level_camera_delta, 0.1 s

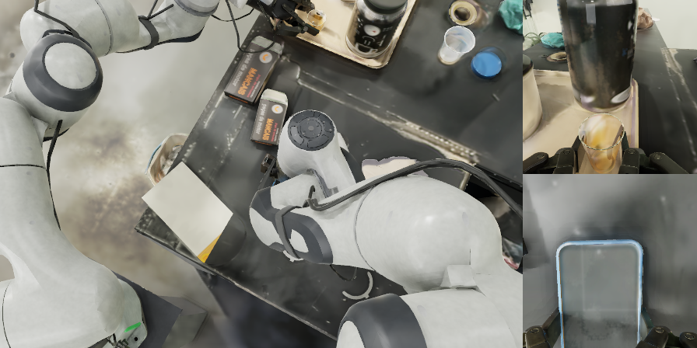R 68 1009 245, 0 100 0, 89 0 -45, 78. L 125 975 624, 87 42 -26, -29 -1 -96, 39. Camera 1009, 0 97 26, 100 0 0

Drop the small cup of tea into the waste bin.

R501486500500500500460 L499495500500500500501
